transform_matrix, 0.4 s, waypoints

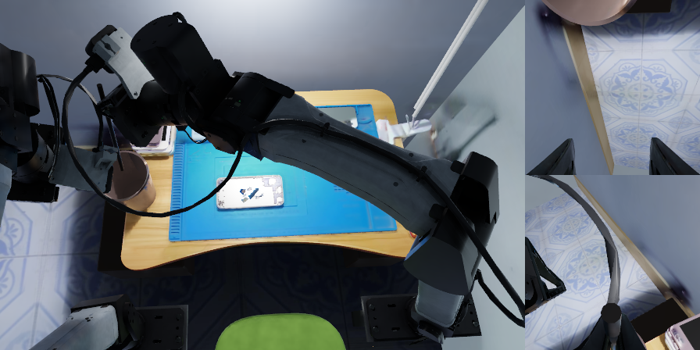R 296 238 551, 26 87 -43, 89 -39 -25, 6. L 225 348 488, 22 33 -92, -98 9 -20, 47. Camera -1 36 1003, 37 -3 -93, -5 -100 1
right matrix: 0.382 0.887 0.261 0.296 0.313 -0.390 0.866 0.238 0.869 -0.249 -0.427 0.551; gripper: 0.006
left matrix: -0.012 -0.976 0.217 0.225 -0.939 0.085 0.333 0.348 -0.344 -0.199 -0.918 0.488; gripper: 0.047

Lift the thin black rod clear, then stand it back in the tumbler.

right matrix: 0.413 0.868 0.275 0.316 0.376 -0.438 0.816 0.241 0.829 -0.233 -0.508 0.477; gripper: 0.000
left matrix: -0.012 -0.976 0.218 0.226 -0.939 0.086 0.333 0.348 -0.343 -0.200 -0.918 0.488; gripper: 0.048
